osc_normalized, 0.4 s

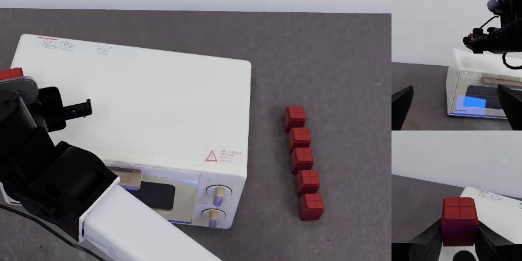R 487 147 272, 90 24 -37, 26 -97 1, 31. L 244 265 273, 97 -23 -4, -22 -95 20, 93. Camera -2 -6 921, 55 -10 -83, -5 -99 9

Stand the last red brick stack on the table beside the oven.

[-0.038, -0.168, -0.014, -0.006, 0.006, 0.002, 1.00, 0.000, 0.000, 0.000, 0.000, 0.000, 0.000, -0.98]
